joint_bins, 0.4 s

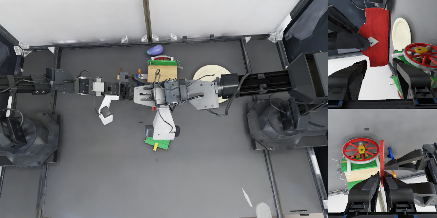R joints -2 11 0 -21 66 -83, 84 -11 196, 33 22 -92, 0 97 23, 4. L joints 24 4 44 40 -39 62, 118 9 176, 0 -97 -26, -2 26 -97, 41. Camera -162 -30 810, 31 -1 -95, -6 -100 -1

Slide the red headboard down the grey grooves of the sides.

128 128 128 128 128 128 0 132 120 136 134 127 124 172
